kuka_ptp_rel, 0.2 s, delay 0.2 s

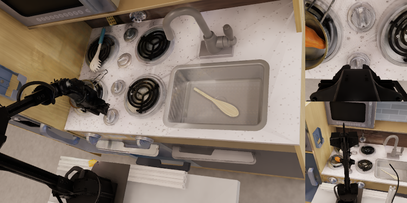R joints 14 5 42 1 43 12, 227 56 112, -3 -1 -100, 2 -100 1, 24. Camera -7 -500 767, 32 49 -81, 17 -87 -46

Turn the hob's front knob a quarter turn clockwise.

PTP_REL {A1 0.05, A2 1.23, A3 -0.25, A4 0.03, A5 -0.96, A6 0.03}
GRIP(25.0)
